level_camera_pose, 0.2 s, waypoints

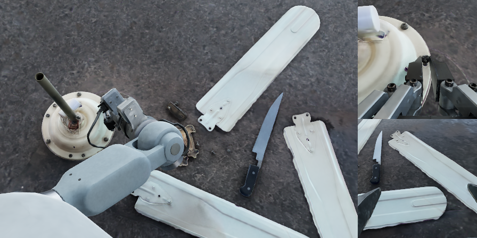R 256 964 31, 36 60 72, 89 3 -46, 101. L -198 1103 459, -54 61 57, 73 0 69, 10. Camera 1172, 0 94 35, 100 0 0
R564741258536560572589503454101 L450776365446561557573500569010

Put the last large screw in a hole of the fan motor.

L450776365446561557573500569000
